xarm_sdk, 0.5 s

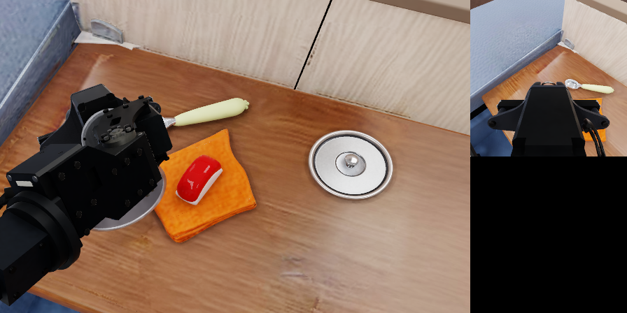R 277 75 205, 55 61 -57, 74 -67 1, 21. Camera 10 -167 614, 54 21 -81, 36 -93 0
arm.set_servo_cartesian([277.5, 74.9, 205.1, 179.3, -55.0, 48.5])
arm.set_gripper_position(314)

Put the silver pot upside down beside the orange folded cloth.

arm.set_servo_cartesian([265.7, 139.7, 196.7, 179.9, -68.9, 65.4])
arm.set_gripper_position(0)
